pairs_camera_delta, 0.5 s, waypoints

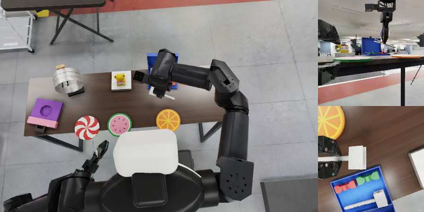R 13 -65 1240, 2 18 98, 31 -94 16, 10. L -273 190 1228, 51 -82 26, 1 30 95, 37. Camera 1269, -1 -30 -95

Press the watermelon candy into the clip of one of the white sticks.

R: position x=-2 y=+17 z=-5 rotation rx=+0.6 ry=+1.2 rz=-22.6 grip=-10 | L: position x=+0 y=+0 z=+0 rotation rx=+0.0 ry=+0.0 rz=+0.1 grip=-1
